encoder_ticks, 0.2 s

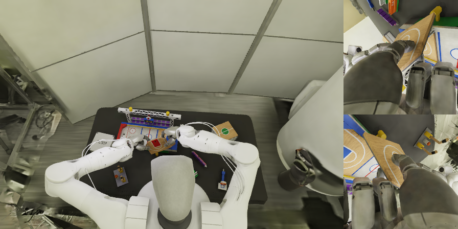R joints 104 -23 -26 90 -54 8 -18, 447 72 167, -24 34 -91, -96 -23 16, 27, tips -50 -72 197, -45 -106 197, -28 -73 99, -8 -77 94, 10 -84 84. L joints 113 -69 -43 115 -52 -8 -16, 419 163 157, -4 -61 -79, 94 25 -23, 7, tips -44 84 189, -44 99 187, -28 77 99, -7 79 94, 11 85 83. Camera -85 15 1320, 54 2 -84, 7 -100 2
3236,1792,1757,3076,1437,2143,1846,27,-50,-72,197,-45,-106,197,-28,-73,99,-8,-77,94,10,-84,84,3336,1264,1559,3360,1461,1960,1866,7,-44,84,189,-44,99,187,-28,77,99,-7,79,94,11,85,83

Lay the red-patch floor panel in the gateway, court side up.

3269,1761,1759,3089,1437,2164,1846,29,-49,-73,197,-45,-105,196,-28,-73,99,-8,-77,94,10,-85,84,3326,1221,1562,3376,1562,1974,1854,0,-44,84,189,-44,99,187,-28,77,99,-7,79,94,11,85,83
